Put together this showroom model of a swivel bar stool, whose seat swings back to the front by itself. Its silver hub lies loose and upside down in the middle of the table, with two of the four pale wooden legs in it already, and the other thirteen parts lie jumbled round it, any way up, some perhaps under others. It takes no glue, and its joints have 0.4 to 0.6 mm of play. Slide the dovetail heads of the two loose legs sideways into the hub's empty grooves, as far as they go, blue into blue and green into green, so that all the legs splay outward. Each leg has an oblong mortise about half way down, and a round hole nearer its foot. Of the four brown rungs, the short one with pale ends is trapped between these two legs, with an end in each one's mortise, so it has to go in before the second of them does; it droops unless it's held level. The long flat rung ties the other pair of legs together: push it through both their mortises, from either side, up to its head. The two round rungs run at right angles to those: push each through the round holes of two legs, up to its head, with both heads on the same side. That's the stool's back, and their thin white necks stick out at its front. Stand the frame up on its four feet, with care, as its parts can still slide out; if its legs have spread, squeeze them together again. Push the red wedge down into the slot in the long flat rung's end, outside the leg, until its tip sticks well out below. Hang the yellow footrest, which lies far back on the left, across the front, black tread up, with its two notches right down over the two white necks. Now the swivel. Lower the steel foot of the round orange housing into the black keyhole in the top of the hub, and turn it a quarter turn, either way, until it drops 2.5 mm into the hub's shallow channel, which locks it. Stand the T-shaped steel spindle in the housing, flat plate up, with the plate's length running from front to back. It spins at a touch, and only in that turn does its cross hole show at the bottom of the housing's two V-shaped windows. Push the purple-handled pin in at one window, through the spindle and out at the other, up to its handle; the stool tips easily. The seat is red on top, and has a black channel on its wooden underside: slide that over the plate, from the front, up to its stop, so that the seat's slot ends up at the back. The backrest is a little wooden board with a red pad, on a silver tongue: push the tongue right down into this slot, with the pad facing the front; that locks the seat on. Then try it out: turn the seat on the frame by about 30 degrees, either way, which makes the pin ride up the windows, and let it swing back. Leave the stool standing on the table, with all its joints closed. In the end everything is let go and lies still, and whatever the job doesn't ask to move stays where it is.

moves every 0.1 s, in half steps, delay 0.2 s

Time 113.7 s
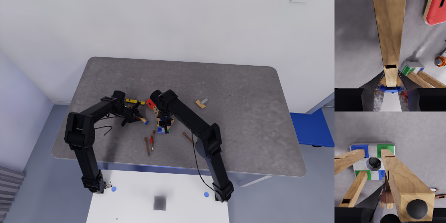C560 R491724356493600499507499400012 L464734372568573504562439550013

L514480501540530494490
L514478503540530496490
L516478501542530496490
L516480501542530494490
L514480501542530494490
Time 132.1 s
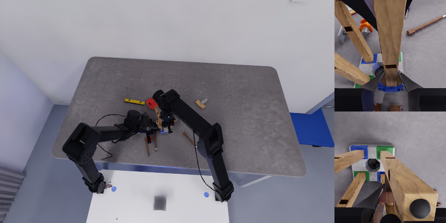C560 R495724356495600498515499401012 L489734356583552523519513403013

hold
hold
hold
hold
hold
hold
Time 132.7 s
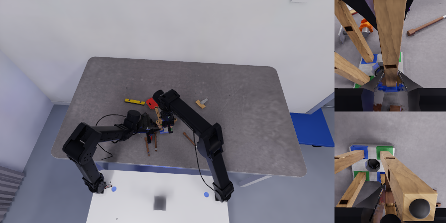C560 R495724356495600498515499401012 L489734356583552523519513403013

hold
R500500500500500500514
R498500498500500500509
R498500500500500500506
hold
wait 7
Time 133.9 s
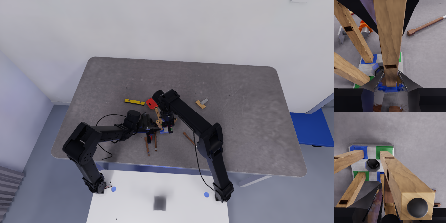C560 R495724355495600498515499401020 L489734355583551523519512403013

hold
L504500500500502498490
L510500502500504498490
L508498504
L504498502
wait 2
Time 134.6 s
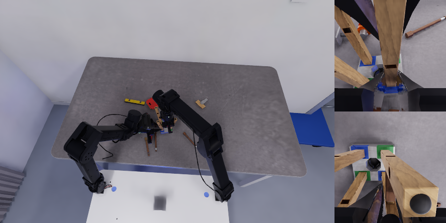C560 R495724356495600498515499401020 L490734355584551521518511402013

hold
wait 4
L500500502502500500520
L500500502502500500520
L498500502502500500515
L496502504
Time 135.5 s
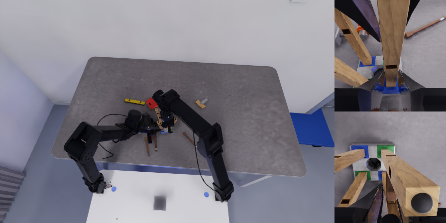C560 R495724356495600498515499401020 L491734355584550520517511402024

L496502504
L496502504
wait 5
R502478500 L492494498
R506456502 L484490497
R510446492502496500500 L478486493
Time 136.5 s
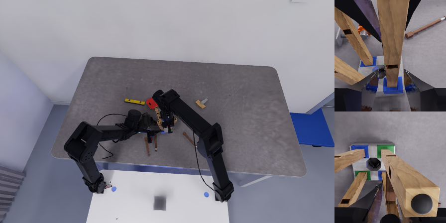C560 R494724356495600498515499401020 L490733356584550521517512402032

R511450479502492498500 L477486489
R514444465504486496511 L477492489498506502500
R516436457510480496511 L477496489496506504500
R513456467508484498507 L486496491496506502500
R516464465508482498500 L490494492496506502500
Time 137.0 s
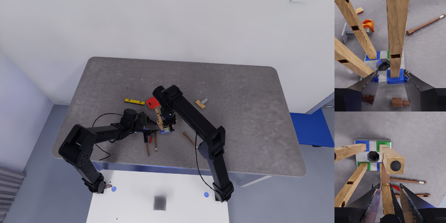C560 R496711352495600501520502402026 L485732355583552521517512402032

R522464455510478496500 L488496493496506504500
R522454451514476495500 L486498491496506504500
R518460449516470495500 L481498489494508504500
R518472447516464491500 L475496487494510506500
R512482453518460491500 L471494483492512508500
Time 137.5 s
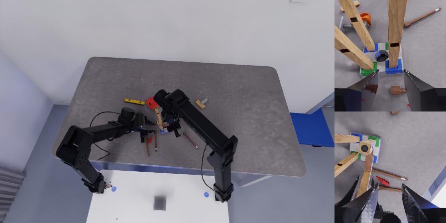C560 R499701342495600507535509407029 L481732355581555517514510402032

R506490460518460491500 L469494479488514509500
R501498468518460491500 L467492475486516507500
R499502472520460491500 L467488469486516505500
R497504476520460489500 L466482465484518503500
R493506476520460489500 L466474463484518501500
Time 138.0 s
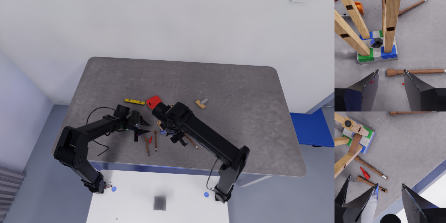C560 R501699329498598518564515425029 L472731352578562506504504400032

R491508478518460489500 L468468461484516499500
R491510480518460489500 L470466459482514497500
R489512482520460489494 L472458461484514495500
R487512485520460489494 L474456461484512493500
R483514487520460491500 L478452463484510491500
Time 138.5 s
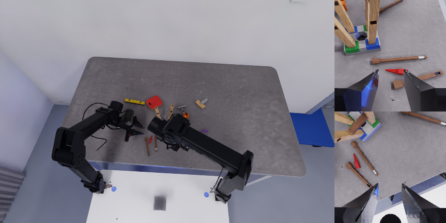C560 R500703323499596527584516448029 L465725347577563492495494400032

R479518489520460491500 L480450463485508489500
R474522491520460489500 L482446465485508489500
R468526493520460489500 L484446467485506487500
R458534500522460491500 L487444469487506487500
R448542502522462491500 L487444471487504487500
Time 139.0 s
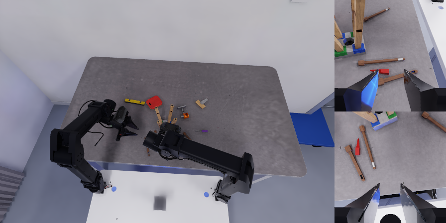C560 R495710318496592538598511482025 L459714341580557481487485402032

R442546511520468493500 L491446474487502487500
R443546515516474495500 L493452476489502488500
R445544519514478495500 L493456478489500488500
R447548518514480497500 L497470484492500492500
R453548516514482497500 L501480488494500494500
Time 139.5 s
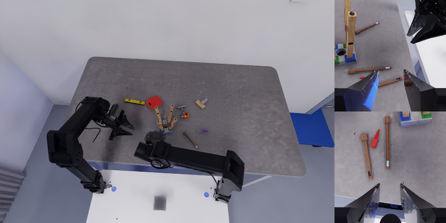C560 R483722319493588546600504508025 L456705337583550476484480403032

R459540514512484497500 L504486492
R467528514510488500500 L504488492
R477522515508492500500 L504490494
R485520515506494500500 L504490494
R489518515506496500500 L502492494
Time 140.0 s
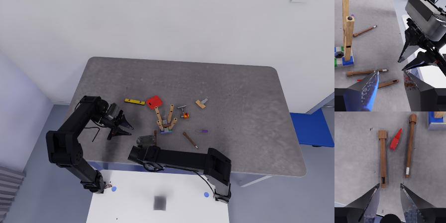C560 R475733321490586550598501518025 L455703336584548475484479404032

R491514514506498502500 L502494496
R493510512 L500496498
R495508512
R495508512504498500500
R493510512
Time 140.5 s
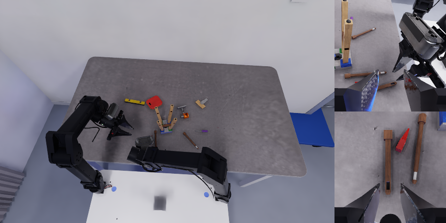C560 R474737322489586550598501520025 L456702335585547475484478404032

R494508510
R494500508
R496496506
R496496504
R496496504
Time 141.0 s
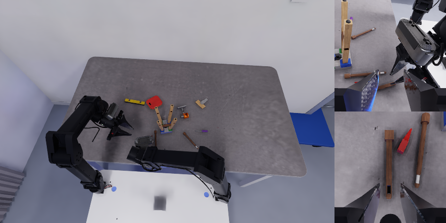C560 R473739324489586551598500521025 L456702335585547475484477404032

R498496506
R498496504
R500496502
hold
hold
R498512508
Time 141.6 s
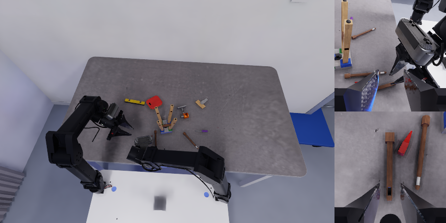C560 R473739324489585552598500521025 L456702335585547475484477404032

R497520512502498502500
R497526514
R494522510
R494516508
R496516506
R498516506
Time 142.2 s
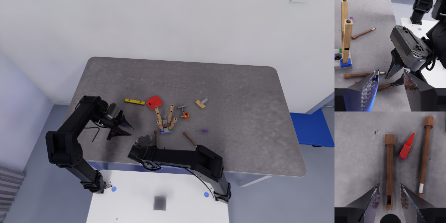C560 R472743327488584553598500522025 L456702335585547475484477404032

R498518506
R498518506
R498514502
R498508498498500500475
R498506498498500500475
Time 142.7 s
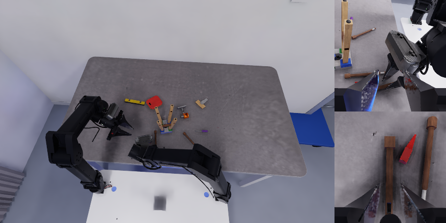C560 R472746329488584553598500522025 L456702335585547475484477404032

R498504498496500500489
R498504498498500500493
R498506496498500500493
R500504496498500500493
R500504498
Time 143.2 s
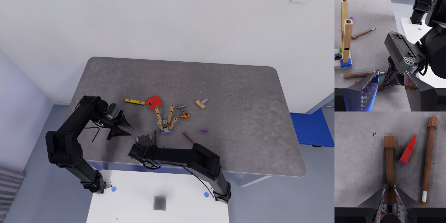C560 R472746329488584553598500521008 L456702335585547475484477404032

R500504498
R500504498
R500504496
R500504496
R500504498
hold
R500480498 L500516504506504502500
R500458498 L500532508512508503500
R514442503500492504493 L500548508516510505500
R527430511502486508493 L500552508516512505500
R539430512502474510493 L506552508514510505500
R547434512503468512493 L510554506512508503500
R530452509504474510493 L508538504506506504500
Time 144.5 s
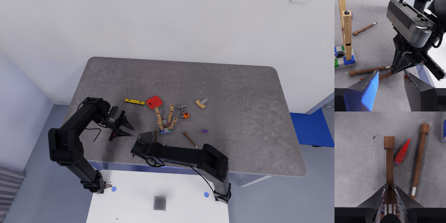C560 R477736329481586548596505529008 L456710337582551475478488403032

R528456505509472512493 L514536499500502500500
R538454498513466513493 L526538493
R542446500517464517493 L532538491496500496500
R536448500521462517493 L534532492496498494500
R530458497521460513493 L532526493496498496500
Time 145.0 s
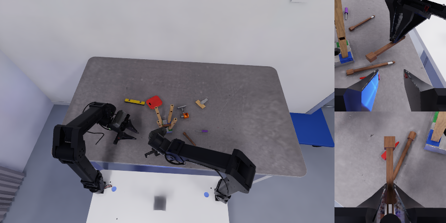C560 R486729328464583543587512548008 L460718336582551474475491404032

R526462497523460511493 L530522493
R516470497522460509493 L518512497
R510474498522460507493 L508504502
R496482500518458503493
R486488505516456501493
